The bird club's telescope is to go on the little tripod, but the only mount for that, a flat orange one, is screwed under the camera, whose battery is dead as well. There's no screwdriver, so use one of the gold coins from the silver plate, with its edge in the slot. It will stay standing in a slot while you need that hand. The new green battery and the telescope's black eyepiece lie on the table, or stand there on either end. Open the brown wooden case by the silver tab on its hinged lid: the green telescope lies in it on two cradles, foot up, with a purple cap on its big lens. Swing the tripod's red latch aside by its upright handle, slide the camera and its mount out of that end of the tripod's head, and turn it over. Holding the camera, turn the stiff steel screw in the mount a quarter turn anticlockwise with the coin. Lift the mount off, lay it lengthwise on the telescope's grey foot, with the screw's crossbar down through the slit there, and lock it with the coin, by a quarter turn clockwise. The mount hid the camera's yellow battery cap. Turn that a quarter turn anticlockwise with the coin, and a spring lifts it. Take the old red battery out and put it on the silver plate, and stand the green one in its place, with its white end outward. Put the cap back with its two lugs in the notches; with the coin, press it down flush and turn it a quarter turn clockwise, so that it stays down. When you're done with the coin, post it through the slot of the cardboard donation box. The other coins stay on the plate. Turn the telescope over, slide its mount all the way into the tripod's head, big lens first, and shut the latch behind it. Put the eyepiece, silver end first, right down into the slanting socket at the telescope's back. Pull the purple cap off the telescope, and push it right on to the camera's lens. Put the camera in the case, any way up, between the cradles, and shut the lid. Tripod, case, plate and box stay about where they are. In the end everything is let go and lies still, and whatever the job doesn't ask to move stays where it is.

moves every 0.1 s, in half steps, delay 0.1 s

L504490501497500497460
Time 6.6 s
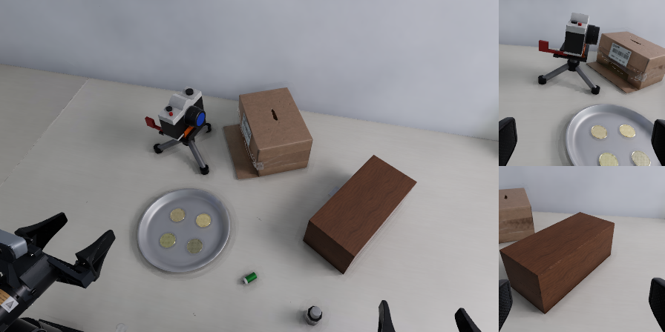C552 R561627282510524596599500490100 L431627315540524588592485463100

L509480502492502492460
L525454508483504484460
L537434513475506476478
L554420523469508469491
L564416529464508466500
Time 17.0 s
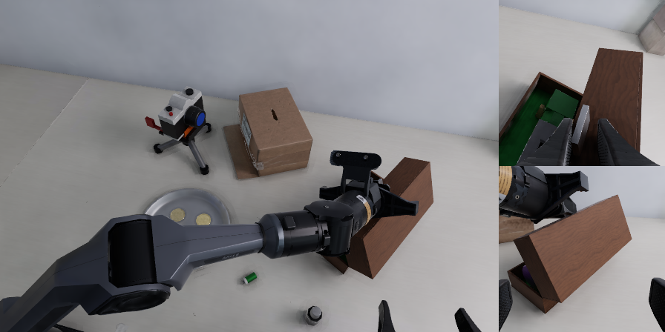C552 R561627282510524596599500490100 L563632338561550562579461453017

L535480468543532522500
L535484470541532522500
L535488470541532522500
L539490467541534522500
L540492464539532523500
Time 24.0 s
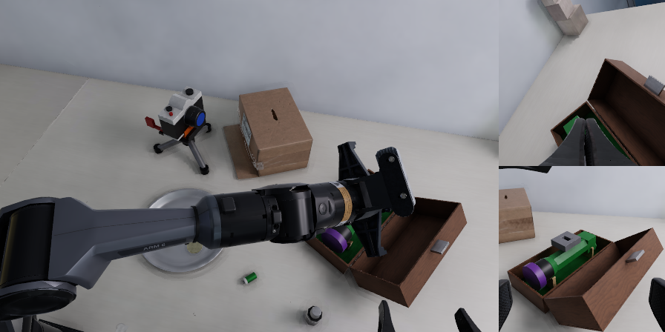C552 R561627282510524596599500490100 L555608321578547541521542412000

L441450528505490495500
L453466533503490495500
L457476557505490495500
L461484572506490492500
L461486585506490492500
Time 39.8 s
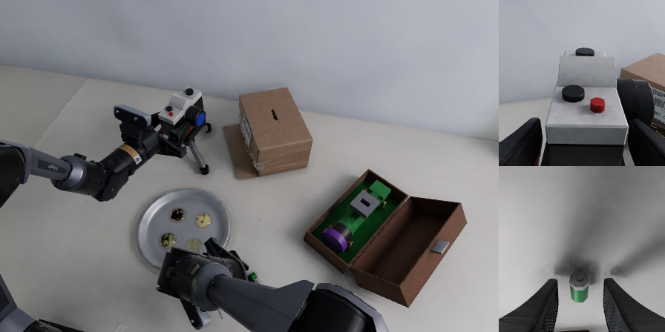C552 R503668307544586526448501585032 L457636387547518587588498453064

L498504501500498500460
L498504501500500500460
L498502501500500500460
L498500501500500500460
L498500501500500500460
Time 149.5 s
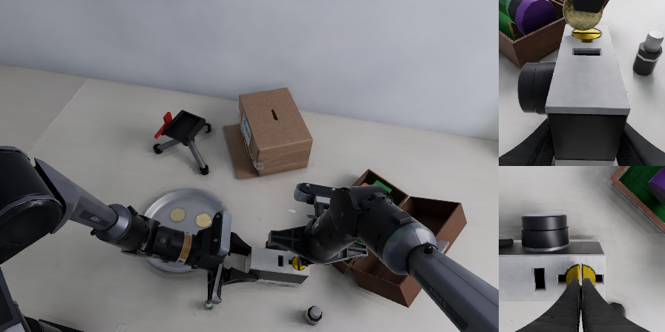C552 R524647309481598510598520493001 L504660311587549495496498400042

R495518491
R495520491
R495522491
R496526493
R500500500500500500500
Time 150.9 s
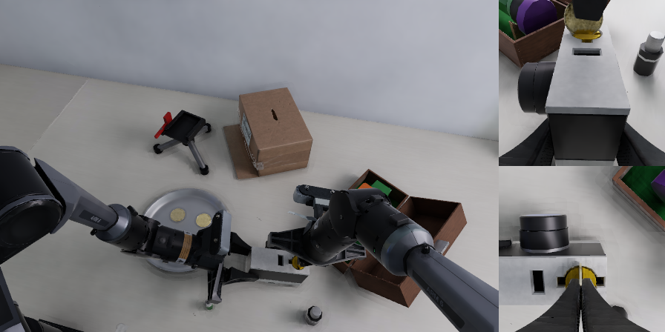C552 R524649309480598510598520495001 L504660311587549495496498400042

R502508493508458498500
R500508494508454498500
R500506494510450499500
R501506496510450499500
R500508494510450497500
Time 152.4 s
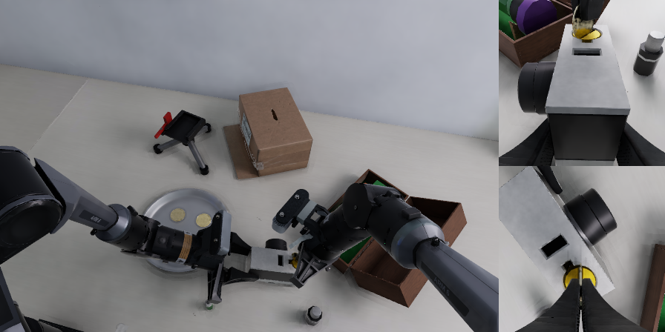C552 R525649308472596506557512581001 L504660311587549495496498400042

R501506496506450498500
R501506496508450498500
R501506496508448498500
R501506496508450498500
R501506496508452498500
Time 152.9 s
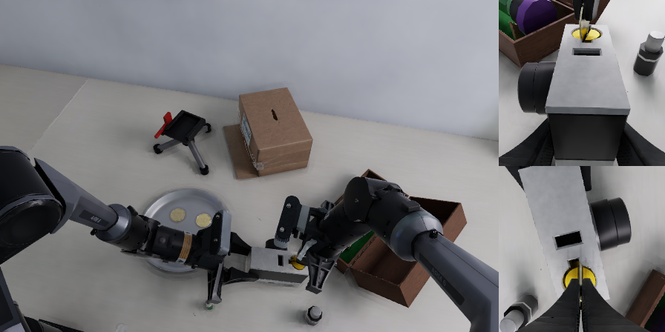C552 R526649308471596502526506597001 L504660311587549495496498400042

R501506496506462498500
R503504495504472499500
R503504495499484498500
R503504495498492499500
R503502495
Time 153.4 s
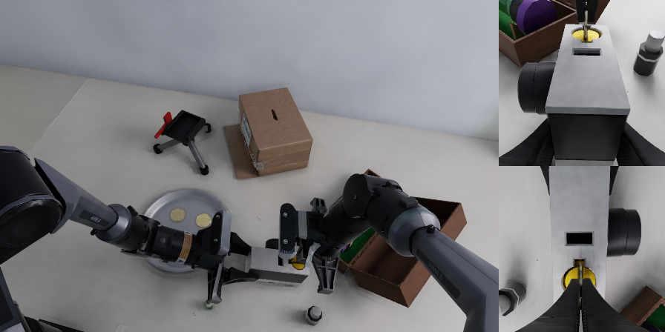C552 R526650308470596500505502600001 L504660311587549495496498400042

R503502497498500499500
R505496497498502499500
R505490497498504499500
R514478496
R519466495
R526458495
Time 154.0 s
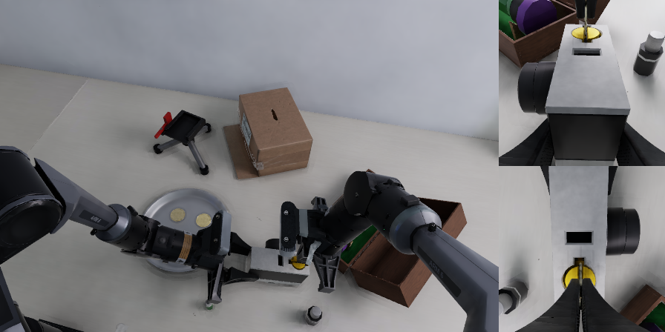C552 R527648308470595499506503600001 L504660311587549495496498400042

R528454495
R522462490
R517472487
R511482487
R508490490
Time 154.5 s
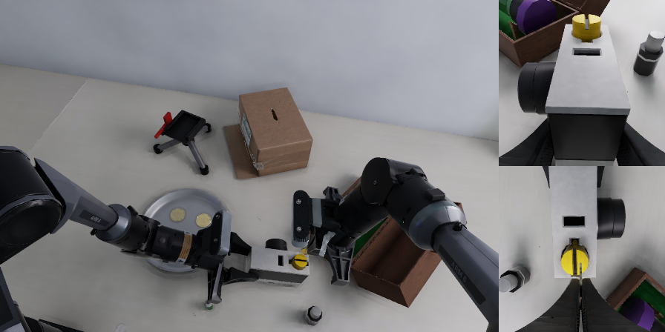C552 R531642309470595501507501600001 L504660311587549495496498400042

R505494488
R504494491
R504494491
R503496489
R503496489
R503496489
R503496489
R503496489
R503496489
R504498491
R502500493
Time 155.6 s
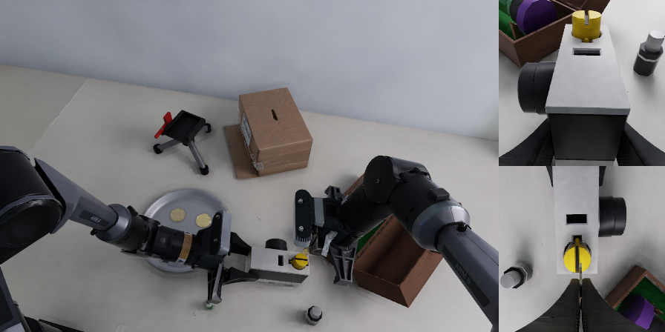C552 R531641309471596500506502600001 L504660311587549495496498400042

R501500496
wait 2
R509496494499506502500 L500500500500500500523
R516494490501512502500 L500500500500500500523
R531488477502524506500 L500500500500500500520
R541482468503534510500
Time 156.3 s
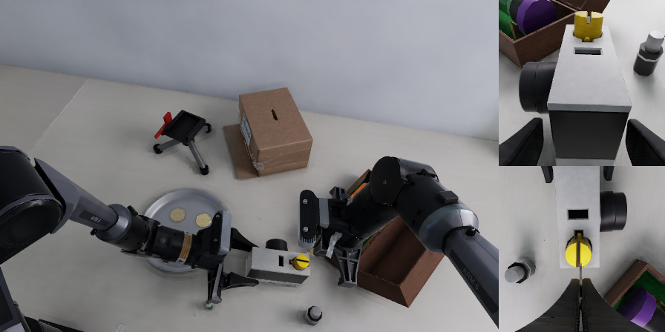C552 R534639306471596502511502599001 L504660311587549495496498400063

R548480464504542514500 L494496500
R548480464506546515500 L485492500
R546484463508548514500 L467478501
R544486463508548514500 L450466499
R536490464508548514500 L448446499500500500482
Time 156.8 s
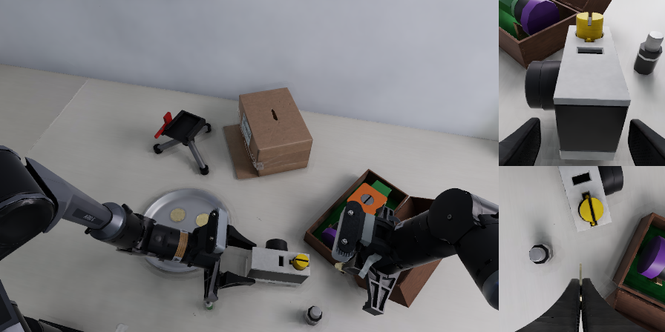C552 R543635298466593513537501593001 L501658312587549496496499400064

R532492465510546514500 L452434500500500500482
R521496478507534511500 L467446499500500500490
R519500478507534511500 L479442506507496502500
R520502476509538510500 L489434511516492504500
R515502479508532508500 L493446512514492505500
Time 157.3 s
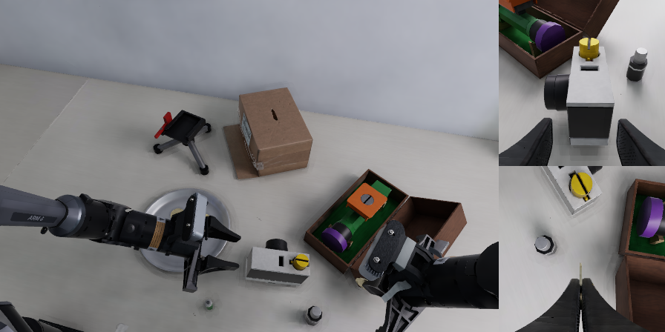C552 R549634290465590526560500580001 L494645313587548499497503400046

R515504477509534510500 L504450524522486504500
R516506475509540510500 L515450533530482504500
R517512473509544512500 L523448539537478507500
R516514475509544512500 L529448546537474509500
R512512482509536510500 L528462536531474516500
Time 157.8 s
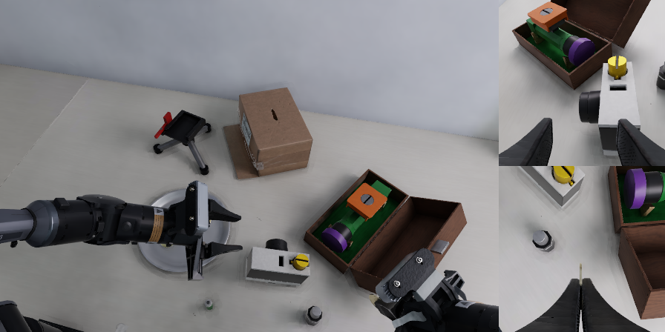C552 R552635283468586540579500562001 L496635318584551517506521403046

R508508490508528508500 L528476526527474522500
R506504498505516505500 L524496506515480531500
R503502503505510503500 L524510487506484538500
R502500508504506501500 L518512491500484531500
R502500508 L513516488495492526500
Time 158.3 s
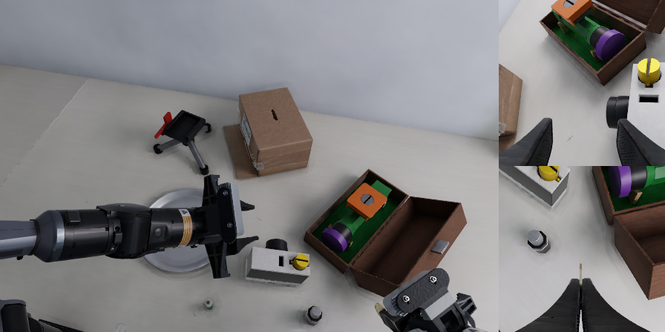C552 R552636281472584547586500551001 L502632320570561536513538408046

R502500506 L508514485489500520500
R502500506 L517520471482506526500
R500500506 L534522458473508532500
R500500506 L545522451468510534500
R502500506 L551518459465510532500
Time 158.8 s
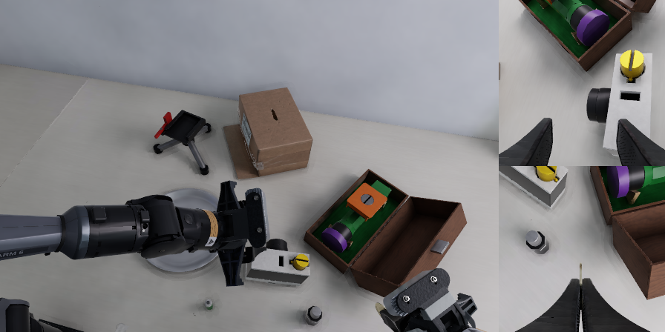C552 R553636281472584547586500550001 L508636315555579527506529405046

R500500506 L550514470466508528500
R500500506 L538510479474506519500
R500500506 L532506487477506514500
R500500506 L529504492480506510500
R500500506 L528502495482506509500
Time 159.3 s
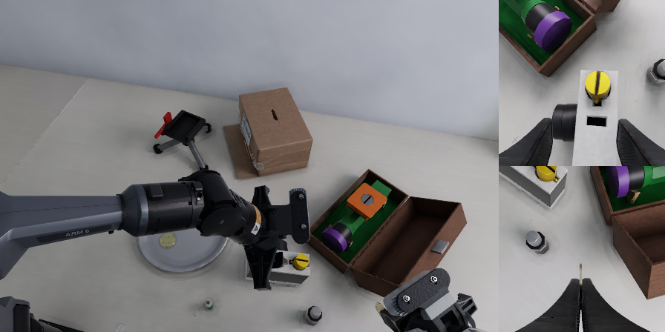C552 R553636281472584547586500550001 L516638311545589511499512401046

R500500506 L522502498485504506500
L518502499487504506500
L512500499491504505500
L513500501491504505500
L515498500490504503500
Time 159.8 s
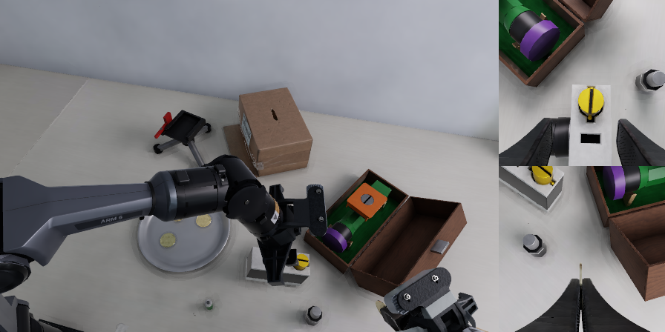C552 R553636282473583549587500549001 L521638311541591502495504400046

L515498502488502503500
L511498501492502502500
L504500501
hold
hold
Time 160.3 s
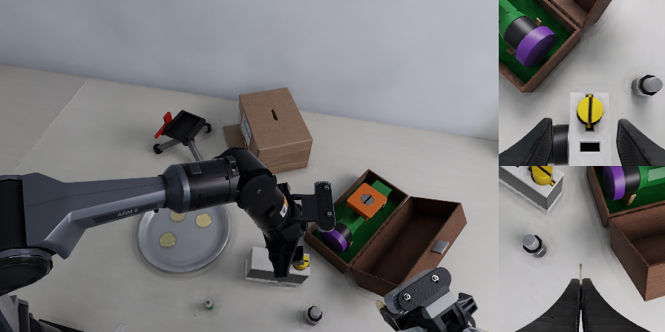C552 R553636282473583549587500549001 L523638312540592497494499400046

hold
L503502497
L505506495
L508516492
L512526491
L514532492
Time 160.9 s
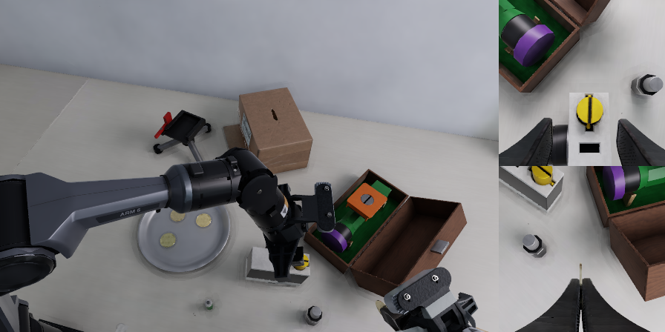C552 R553636282473583549587500549001 L523640312539592496494499400046

L514536490
L512532491
L510526491
L511522493
L508520492
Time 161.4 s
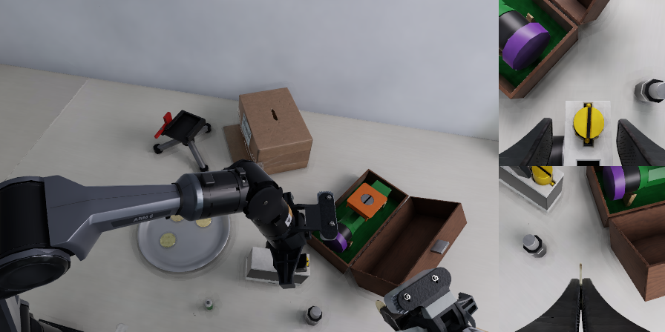C552 R553636282473583549587500549001 L525645311539592496495498400046

L508520492
L508518492
L508518492
L504514493
L503510495
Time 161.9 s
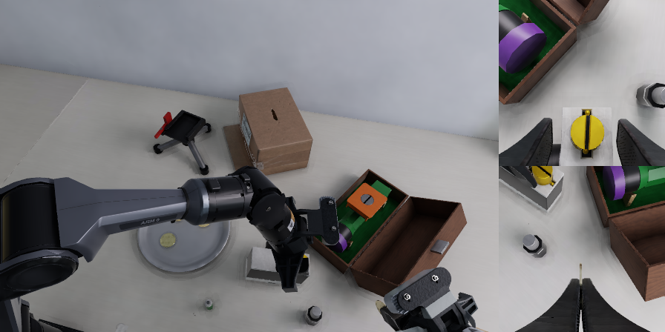C552 R553636282473583549587500549001 L526648310539592496495498400046

L503506495
L503504495
L503504495499500498495
L503504495499500498495
L503504495500500500492
L501504498500500500492
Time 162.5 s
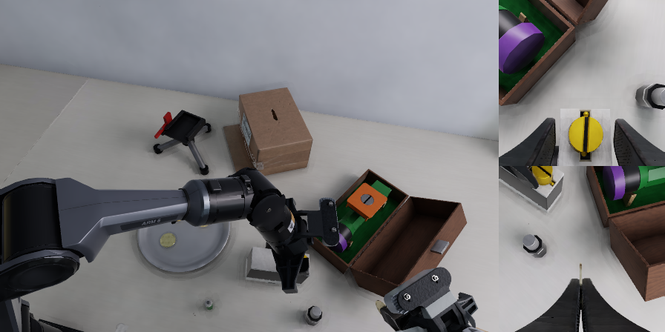C552 R553636282473583549587500549001 L526648310540592496495498400039

L501504496500500500492
L501504496500500500492
L501502498500500500492
L501502498500500500492
L501502498500500500492
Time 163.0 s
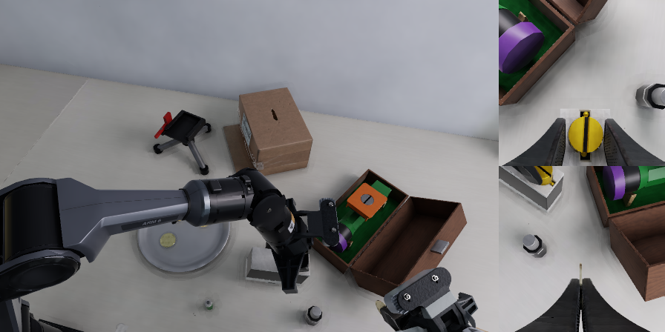C552 R553636282473583549587500549001 L526649310540592496495498400026

L501502496500500500492
L501502496500500500495
L501502498500500500495
L501502498500500500506
L501502496
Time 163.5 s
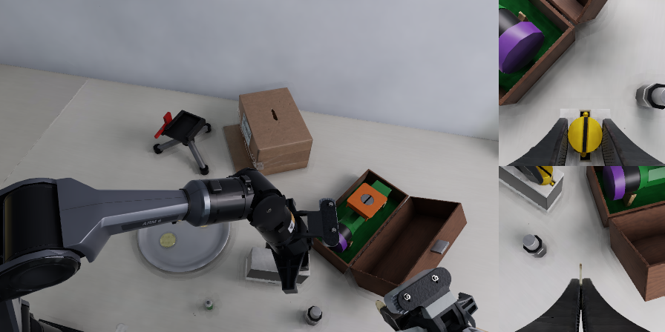C552 R553636282473583549587500549001 L526649310539592496495498400024

L501502498
L501502498
L501502498
L501502498
L501502498
L501502498
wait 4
L501498498
L503496497
L506488498
L508480498
L505468505
L505458511501498498500
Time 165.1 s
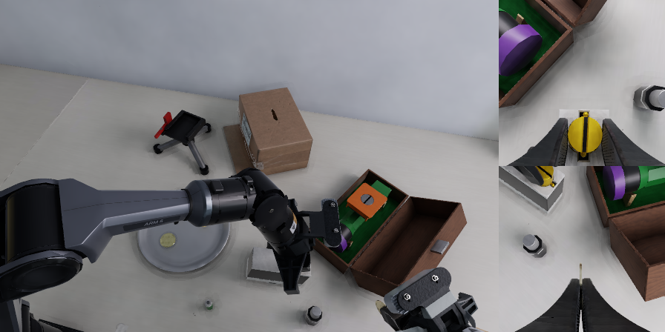C552 R553636282473583549587500549001 L527648310539592495494497400024

L496458532
L487460553502498493500
L476468575502500493500
L469474587502500491500
L473476578501500489500
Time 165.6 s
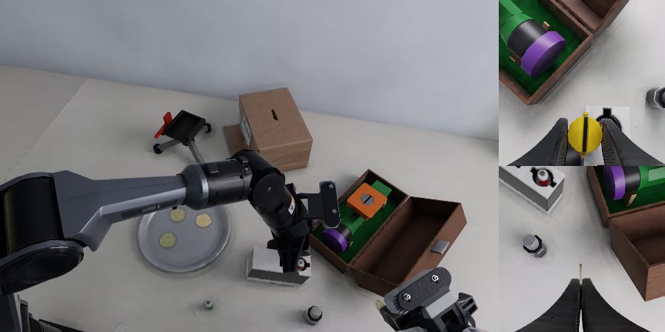C552 R553636282473583549587500549001 L526644317541591496495498400024

L470486574501502489500
L471494576501502489500
L474498565500502492500
L470522560500500492500
L469538556499502490500
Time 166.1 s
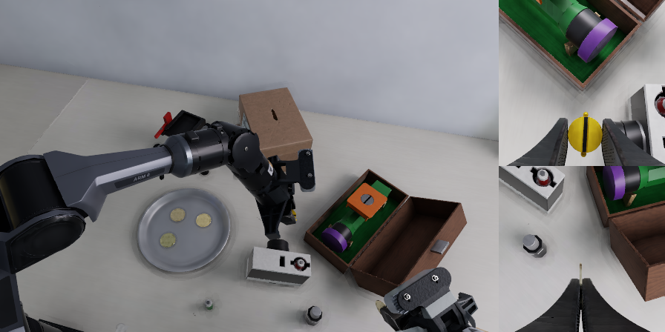C552 R553636282473583549587500549001 L521643332547588496494498400024

L473538545502502491500
L472548543502500491500
L475550538502500491500
L478550535502500491500
L481546530500500494500
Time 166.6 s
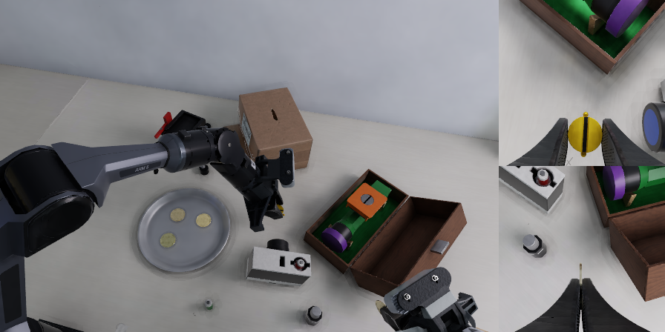C552 R553636282473583549587500549001 L516653339552586495493498400024

L485536523
L490528517
L491522513501498496500
L492514510
L492512508
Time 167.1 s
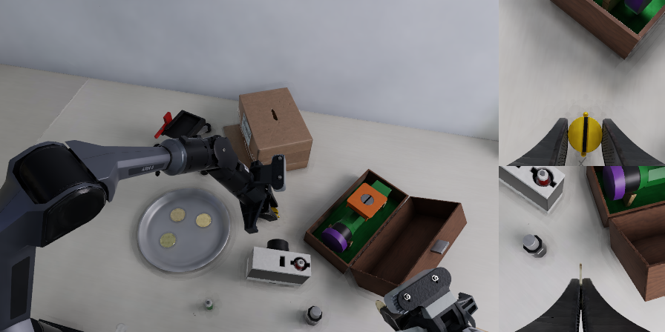C552 R553636282473583549587500549001 L514661342554584495493499400024

L494510508
L494512508
L493514506
L493512506
L493510506
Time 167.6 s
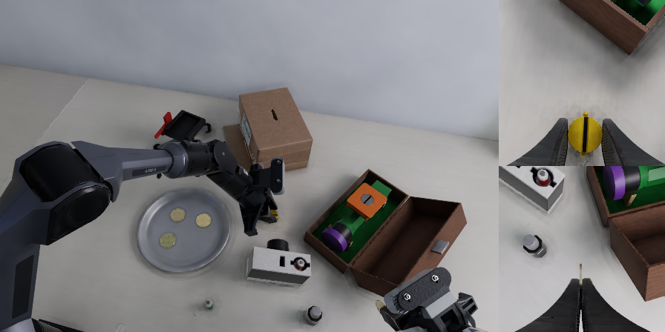C552 R553636282473583549587500549001 L514664342554584495493499400024

L493504506
L493500506
L493498506
L493498506
L493498506
L493498506
L495498503
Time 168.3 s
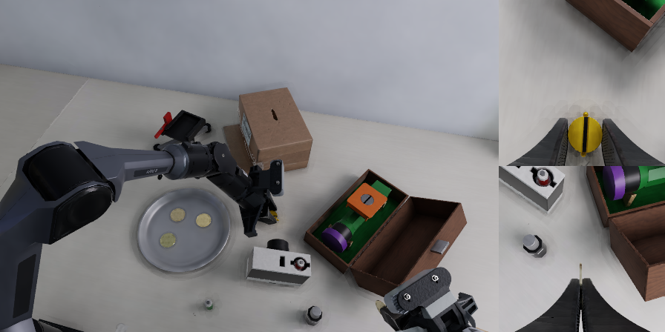C552 R553636282473583549587500549001 L514665343554584495493499400024

L496498501
L498496501
L500496500
L500494500
L500494500
L500496500
L501496502
L500496500
L500494500
L500496500
L500496500
L501494502
L501494502
L500496500
L500496500
L501494502
L501494502
L500494500
L500496500500500500518
L500496500500500500518
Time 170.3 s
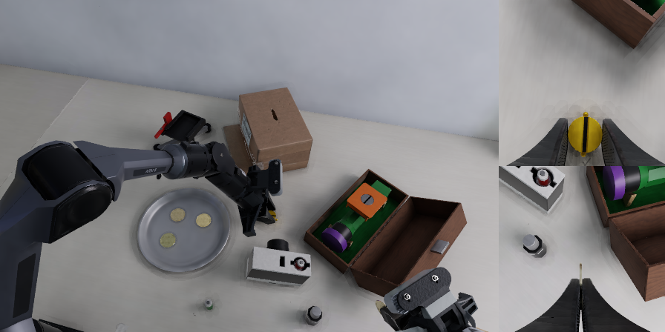C552 R553636282473583549587500549001 L513666343554584495494499400027

L501494502500500500511
L501494502
L500494500
L501496502
L500496500
L496488501
L494480502
L491460496
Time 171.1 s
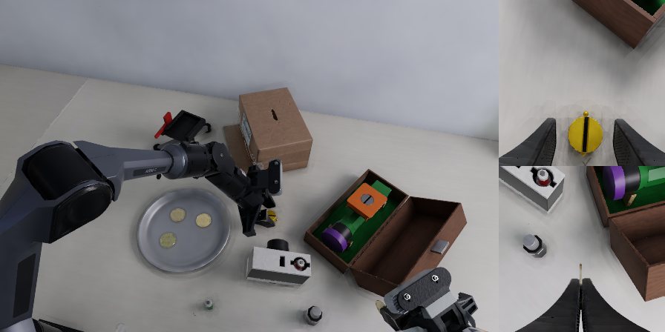C552 R553636282473583549587500549001 L513666343554584495494499400041

L489440490502500501500
L496420470502494506495
L502412454501490510495
L517412425500482516493
L529416405499478521495
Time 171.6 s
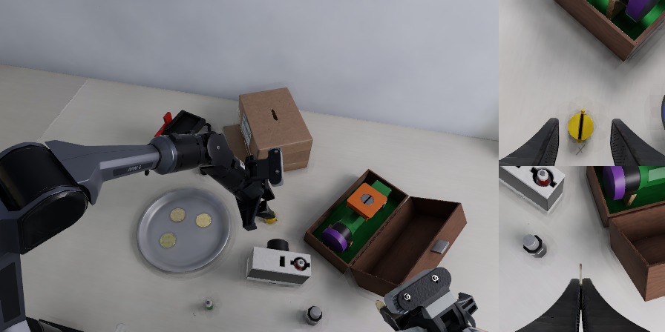C552 R553636282473583549587500549001 L513653340552585500499501400036

L532430404499476521500
L531440415501474518500
L526452429503474518500
L517464454503482512500
L514472461503484510500
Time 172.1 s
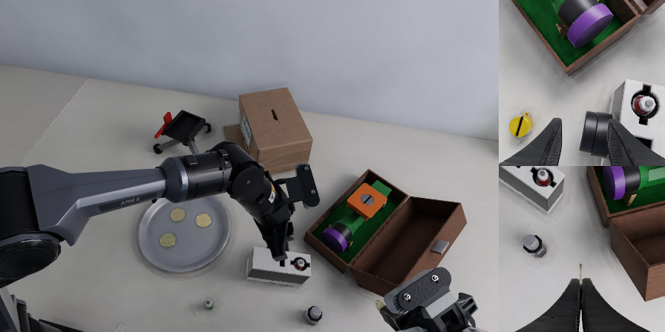C552 R553636282473583549587500549001 L519643322539592506514501401033

L513478463505486509500
L515480463505484509500
L515484463503488510500
L511490472502490508500
L507494481502492508500
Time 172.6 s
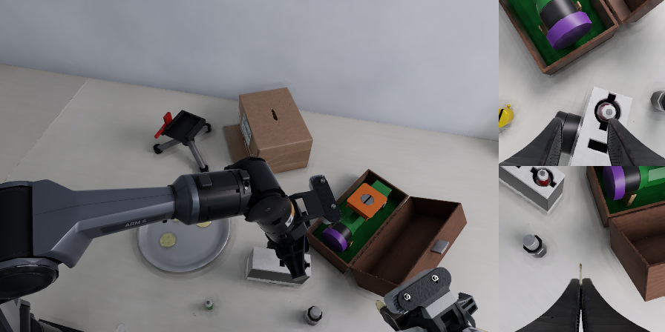C552 R553636282473583549587500549001 L523640314533594510523503403033

L505496486503492505500
L505498486503494505500
L507498486503494505500
L507500486503494505500
L507500486503494505500
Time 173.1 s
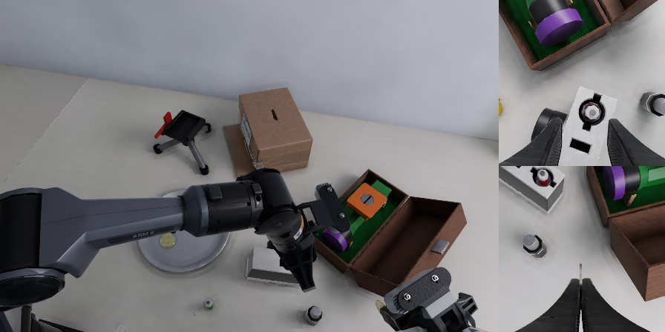C552 R553636282473583549587500549001 L524640311529595512527504404033

L506498490
L503496497
L502494501
L501492502
L501492502
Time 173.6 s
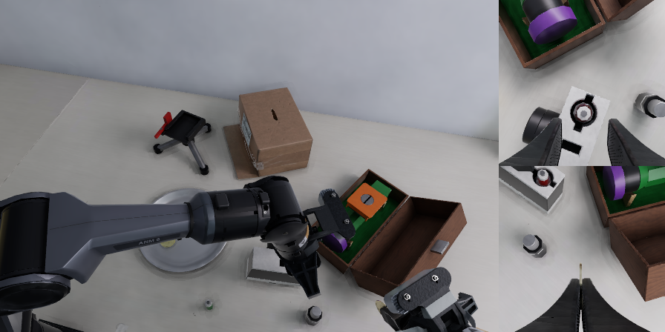C552 R553636282473583549587500549001 L524641309527595512529504404033

L501494502
L501494502
L501494502
L501494502
L501494502
L501494502
L501494502
L502494499
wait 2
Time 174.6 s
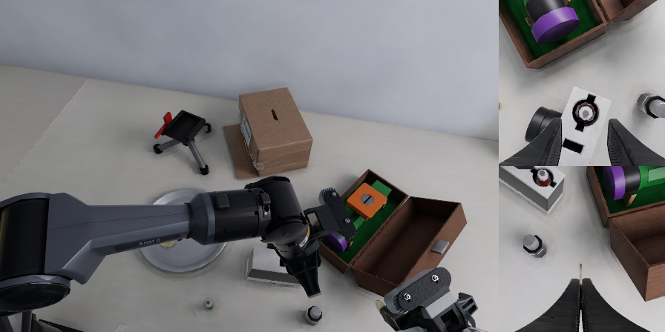C552 R553636282473583549587500549001 L525640309527595514529505404033

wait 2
L501504504
L502510508
L502510508
L504512507
L508514506
L510516506
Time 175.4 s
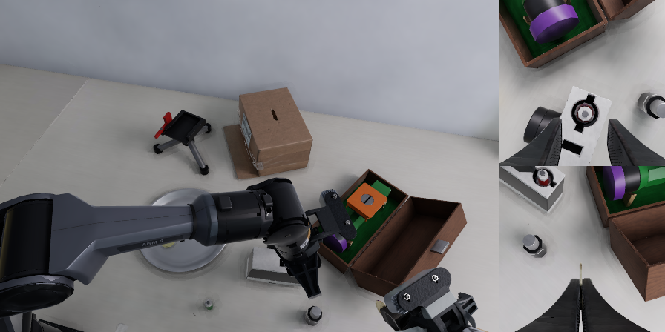C552 R553636282473583549587500549001 L525642309526596513529506404033

L512518507
L512514507499502496500
L510516506
L510516506
L510518508
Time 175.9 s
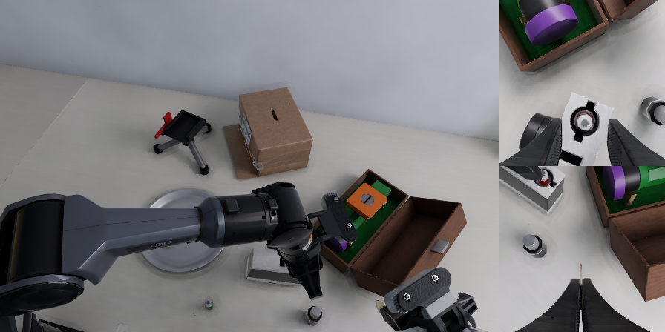C552 R553636282473583549587500549001 L526644310526596513529506404033

L508520506
L504522507
L502522506
L501520504
L499520504
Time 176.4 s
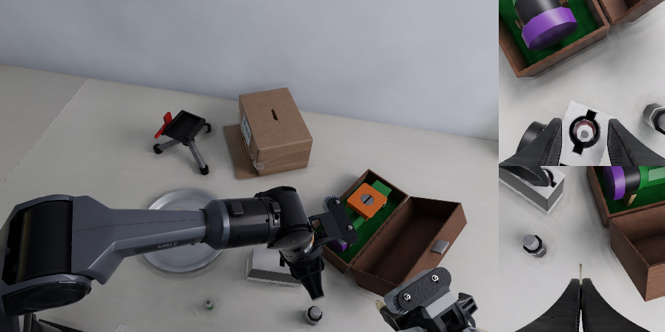C552 R553636282473583549587500549001 L527647310527595514529506404033

L499520504
L497518505
L497516505
L499512504
L499508504
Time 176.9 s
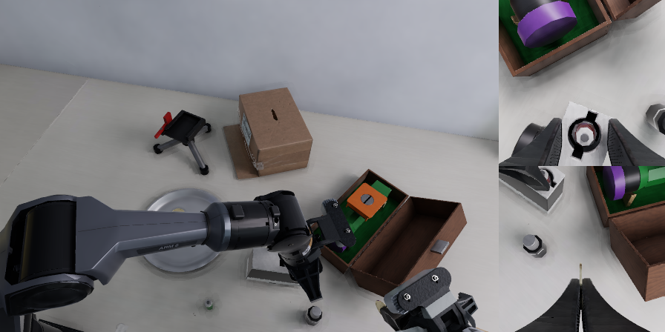C552 R553636282473583549587500549001 L527650310527595513529506404033

L499508504
L499508504
L499506504
L499506504
L499506504
L499506504
L499508504
L499506502
L500504500
hold
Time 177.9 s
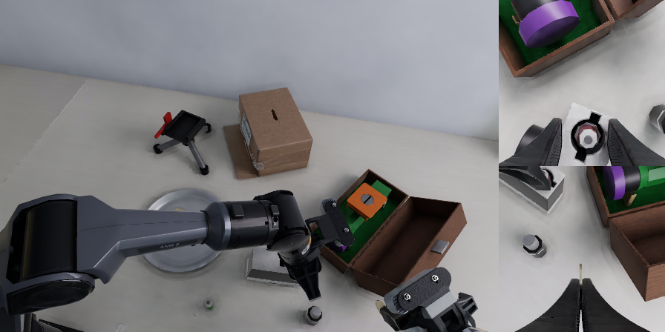C552 R553636282473583549587500549001 L527650311527595514528506404033

hold
L501502496500502500500
L502504491
L502504491
L502504493
L501504496500502500495
L501502496500502500495
L500502494500502500490
L501502496500502500490
L501502496500502500490
